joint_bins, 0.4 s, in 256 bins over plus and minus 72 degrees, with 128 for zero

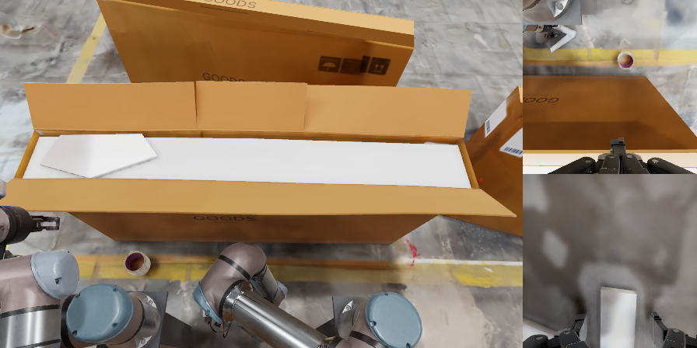R joints 148 24 84 -217 -87 -8, 119 149 14, 14 31 -94, -92 39 0, 67. L joints 103 -150 141 -105 -95 12, 190 469 850, 42 0 -91, -1 100 0, 1. Camera -89 -29 1567, 51 1 -86, 2 -100 1

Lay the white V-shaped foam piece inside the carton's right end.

128 128 128 128 128 128 3 128 128 128 128 128 128 1
